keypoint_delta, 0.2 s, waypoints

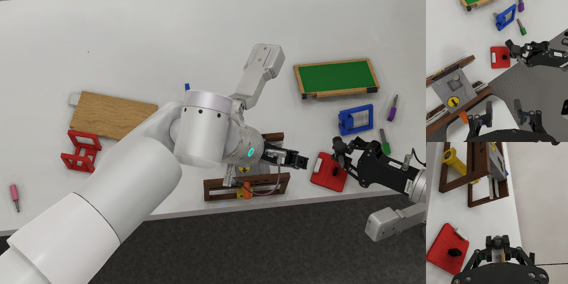R 225 977 389, -81 28 52, -3 -89 45, 16. L 109 878 337, 47 86 18, 86 -41 -31, 33. Camera 1060, 0 92 39, 100 0 0

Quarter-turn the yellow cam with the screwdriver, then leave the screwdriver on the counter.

R492502493498476512497503491 L499500501504497499496501501
